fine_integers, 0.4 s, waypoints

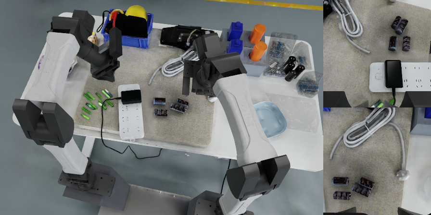R 324 -76 182, 38 15 -91, 21 -98 -7, 74. L 333 229 167, 16 -55 -82, -94 -34 4, 28. Camera -59 -45 873, 41 10 -91, 23 -97 0
32440,-7565,18212,-29541,-2849,-6074,7400,33296,22899,16715,22067,-15261,6592,2762

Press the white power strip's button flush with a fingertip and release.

32429,-7570,18192,-29536,-2868,-6073,7400,30511,27877,18801,23715,-15459,7276,4942
